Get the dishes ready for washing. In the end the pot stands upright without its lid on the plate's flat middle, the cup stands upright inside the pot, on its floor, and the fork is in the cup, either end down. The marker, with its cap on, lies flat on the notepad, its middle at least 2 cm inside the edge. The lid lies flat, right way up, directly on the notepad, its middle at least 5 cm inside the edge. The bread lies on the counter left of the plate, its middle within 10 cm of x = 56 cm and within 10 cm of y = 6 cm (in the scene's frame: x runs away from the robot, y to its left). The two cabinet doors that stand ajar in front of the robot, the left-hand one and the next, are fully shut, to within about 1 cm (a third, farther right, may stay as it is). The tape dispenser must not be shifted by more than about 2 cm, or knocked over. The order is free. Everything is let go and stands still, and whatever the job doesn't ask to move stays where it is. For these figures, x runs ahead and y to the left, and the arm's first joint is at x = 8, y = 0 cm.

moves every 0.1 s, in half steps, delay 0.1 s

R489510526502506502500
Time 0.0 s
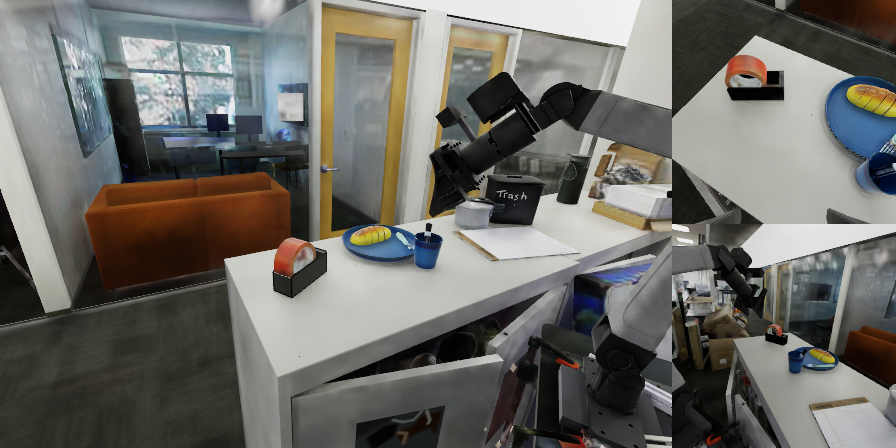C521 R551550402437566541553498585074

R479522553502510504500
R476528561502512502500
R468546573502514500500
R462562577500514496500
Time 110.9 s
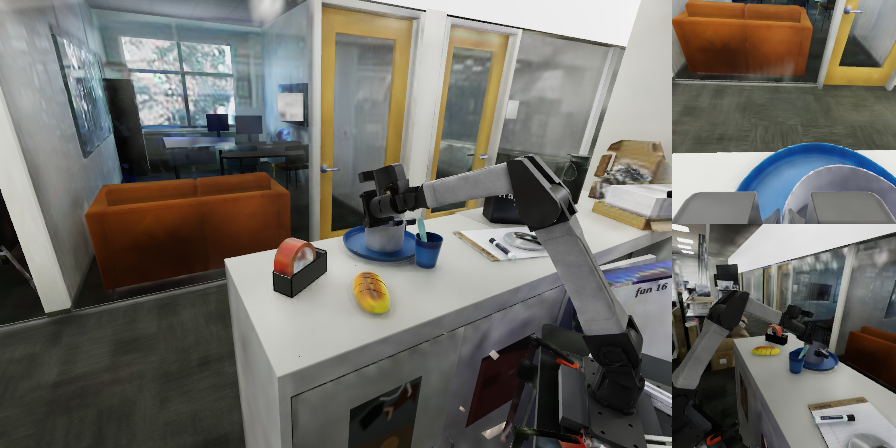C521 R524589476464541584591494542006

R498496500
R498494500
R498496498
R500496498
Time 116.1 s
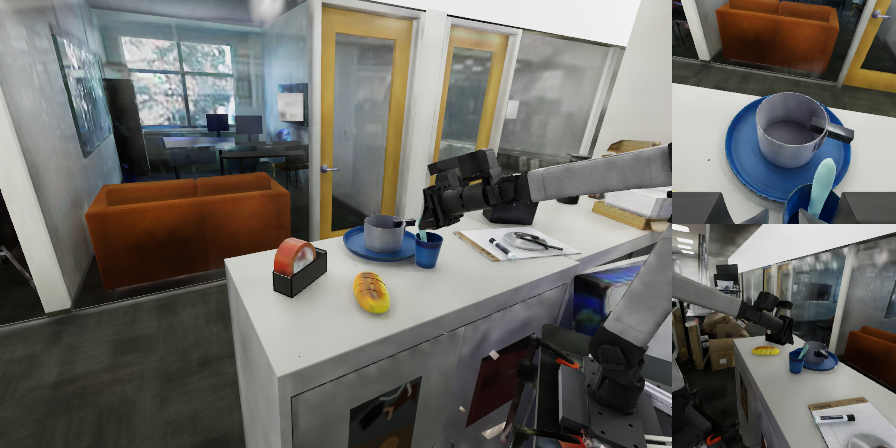C521 R558576444450544575580492559026

hold
R498494502
R500494502
hold
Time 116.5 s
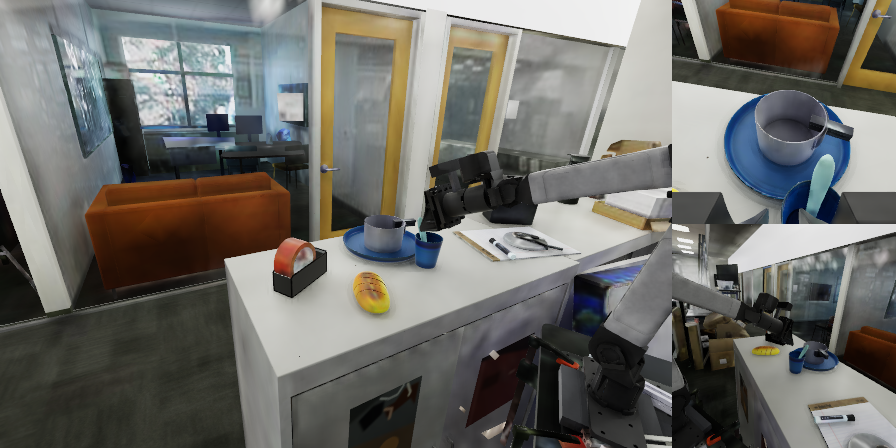C521 R559576444449543575580491559026

hold
hold
hold
R492522514
R485540528
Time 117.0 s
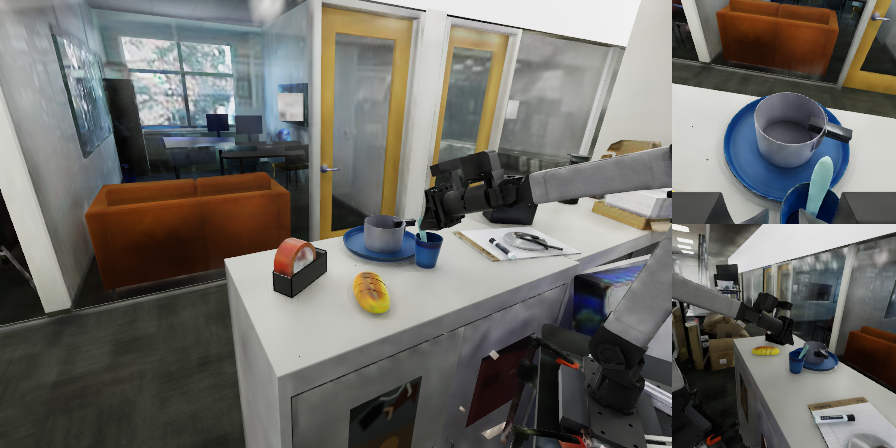C521 R559576444449542575580492559026

R483552530
R483568528
R488570516496500496500
R490560512
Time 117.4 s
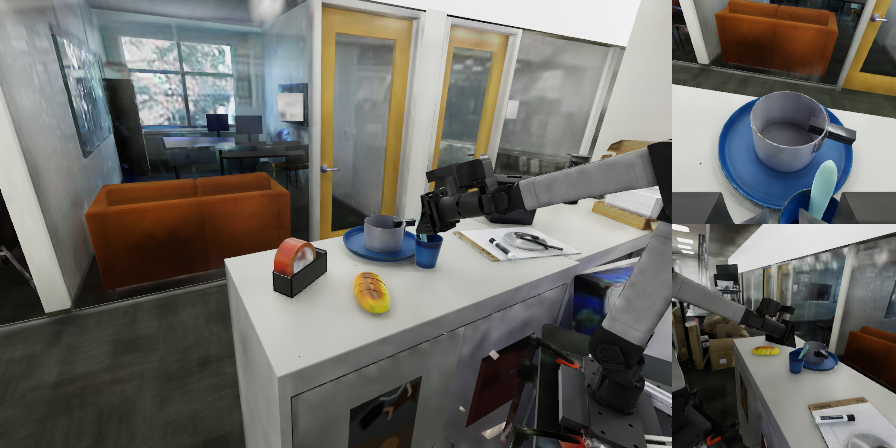C521 R558581447449541576581492559026

R492540510
R492526510
R492520510
R494522508
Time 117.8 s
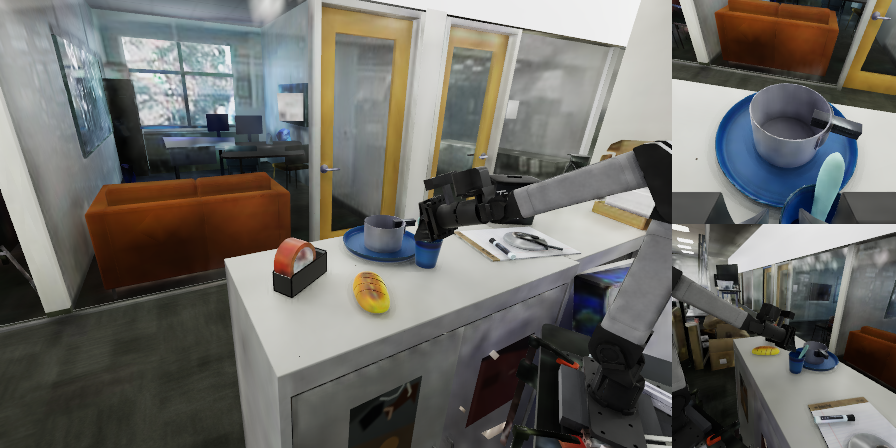C521 R557584448449540576581491559026

R494524506496500496500
R498524504494500494500
R498514502
hold
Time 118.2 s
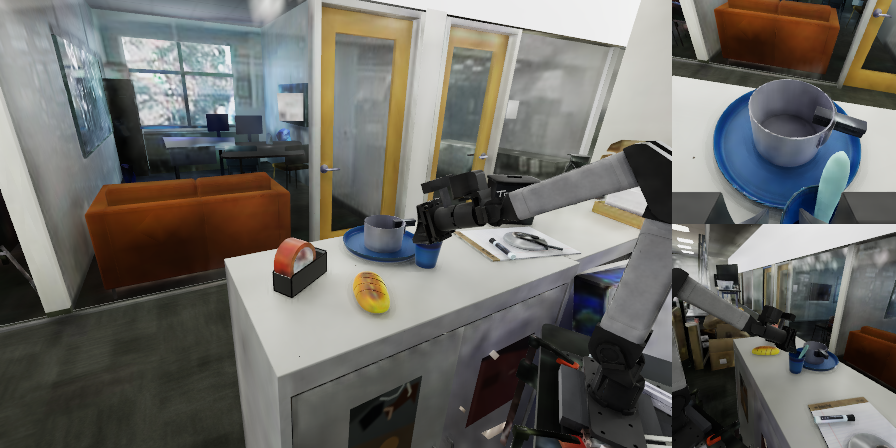C521 R556588449449542575580491559026

R500496500500500500474
R500496500500500500474
R500496500500500500488
R500496500
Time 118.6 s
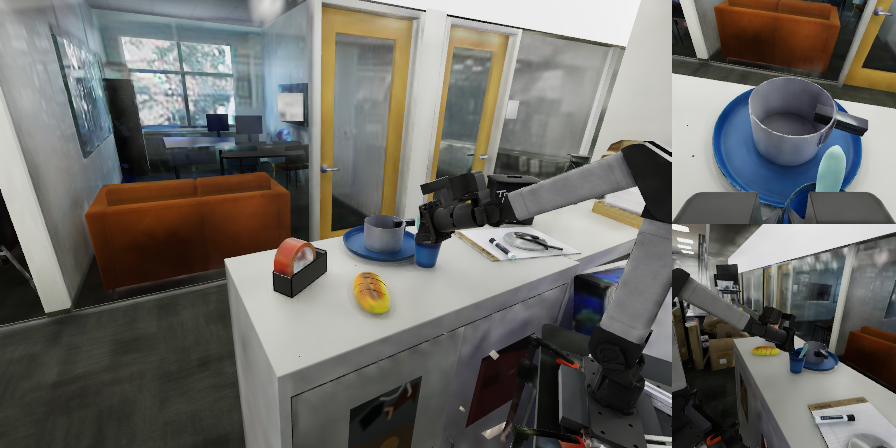C521 R556588449449543575580491559005

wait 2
R506460494506500506496
R512424486514500512496
R517386480522500517496
R521354475531500525496
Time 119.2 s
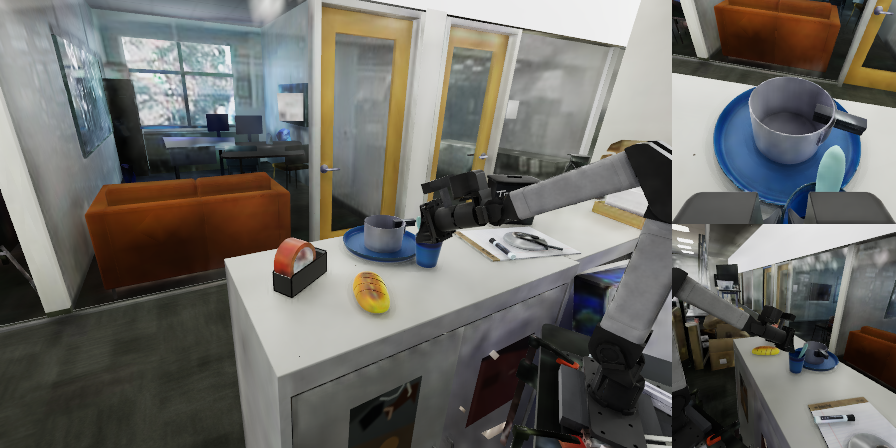C521 R557584448449540576580491559005

R515344480535498527496
R510354484531496525496
R482396510522490515496
R457420535516484510496
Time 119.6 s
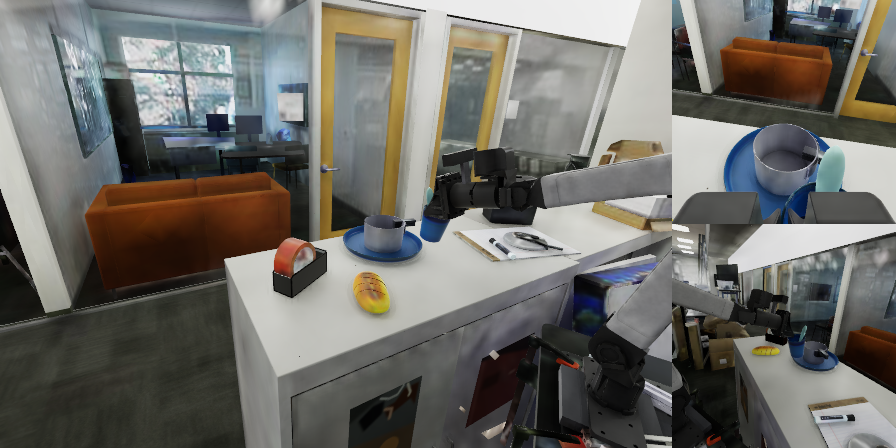C521 R559565446445525580581492558005

R441440550514478504496
R431478556506476498496
R431500556502476494496
R429504554500474492496
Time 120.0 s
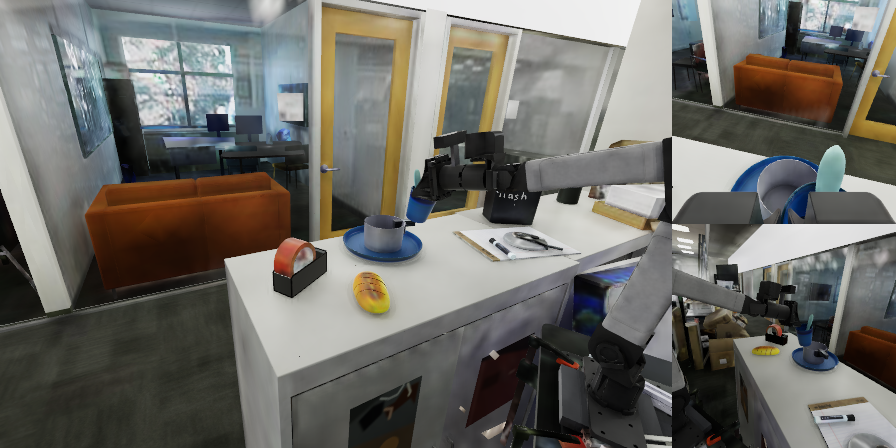C521 R550558454438520576576491565005

R447498537502480494496
R449496535502480494496
R453496533502480494496
R451498539502482494496
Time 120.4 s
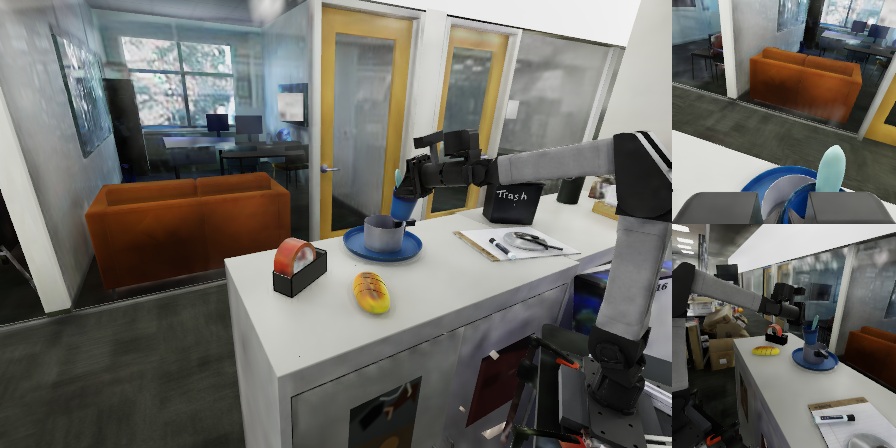C521 R541559462431523569569489572005

R459504533500484494496
R473508521500488496496
R478506517500488496496
R480502515500490496496
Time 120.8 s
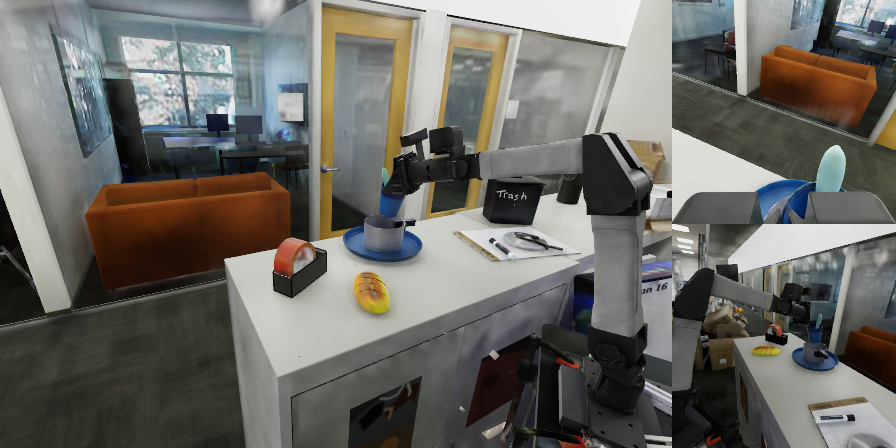C521 R535560467427526563563487577005

R480496517502492498496
R482498514502492498496
R484500512502494498496
R484502512500494498496
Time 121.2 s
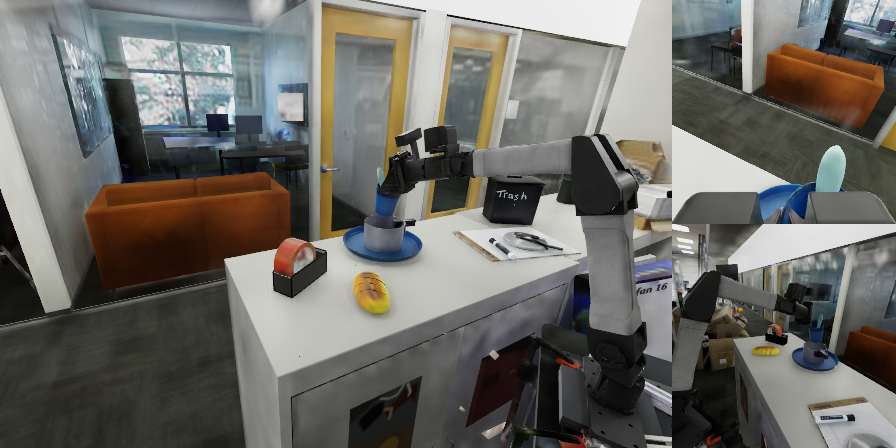C521 R532560470426527561560487579005

R484502514500494498496
R486500510
R492500506
R496500504
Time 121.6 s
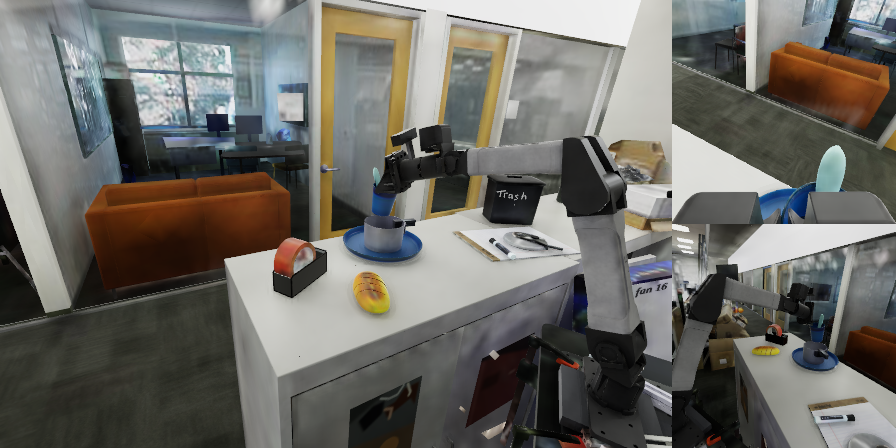C521 R530561471425528559558486580005

R496498504
R496498504
R496496504
R498498504
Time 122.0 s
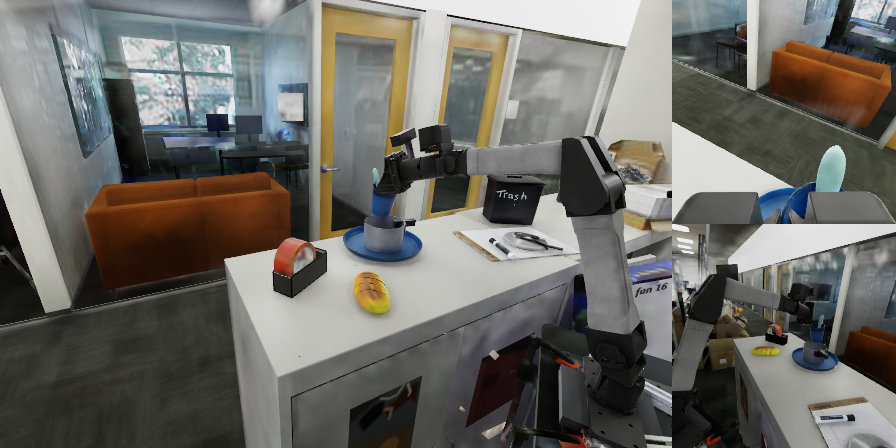C521 R530561471424529559558486580005

R498496504
R498494504
R498494502
R500494502
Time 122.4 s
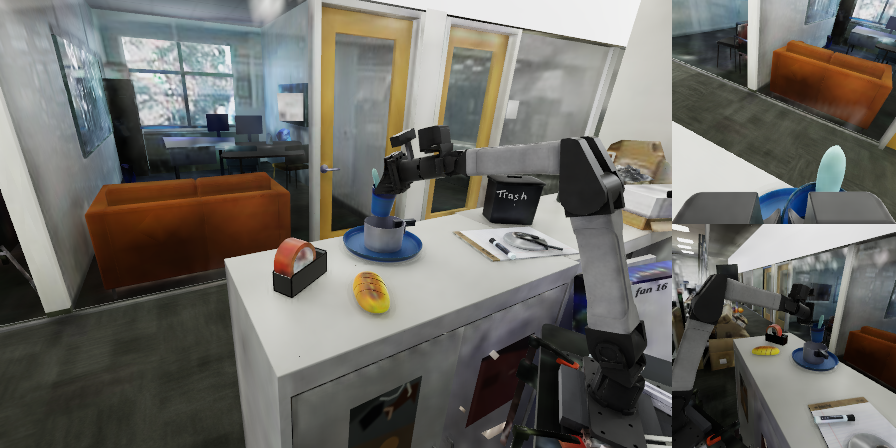C521 R530561472424529559557486581005

R500496502
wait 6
R494526504498500498496
R488558506492500494496
R490560504492500494496
